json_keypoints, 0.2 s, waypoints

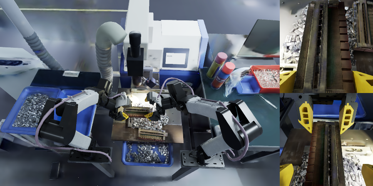R 220 2 120, -1 88 -47, 100 3 2, 85. L 216 110 83, 1 -74 -67, -100 -3 3, 62. Camera -187 22 871, 55 2 -83, 4 -100 0
{"right": {"points": [221.3, -104.0, 176.5, 167.5, 0.4, 118.7, 271.9, 3.3, 121.3]}, "left": {"points": [215.5, 198.8, 163.7, 175.2, 108.6, 84.2, 257.3, 111.4, 81.9]}}

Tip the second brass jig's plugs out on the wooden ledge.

{"right": {"points": [217.9, -142.3, 167.4, 164.3, -39.5, 106.2, 270.1, -39.5, 105.1]}, "left": {"points": [215.1, 200.9, 188.9, 182.4, 106.8, 114.2, 248.8, 107.9, 113.2]}}
